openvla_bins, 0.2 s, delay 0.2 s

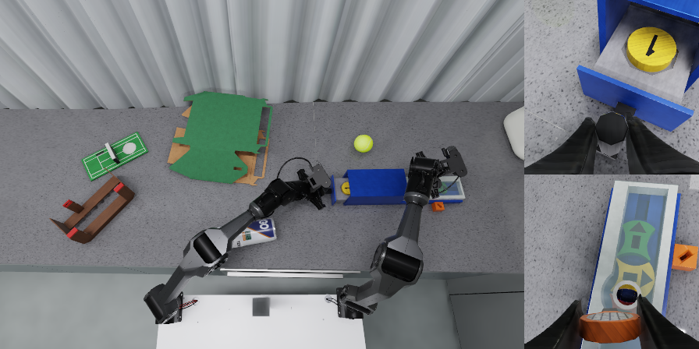R 532 8 994, 49 11 87, 22 94 -25, 35. L 205 44 1056, 65 -4 76, 44 83 -34, 20. Camera 1056, 0 -38 -92

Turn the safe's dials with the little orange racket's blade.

127 128 129 129 126 129 0 123 128 128 128 128 128 0
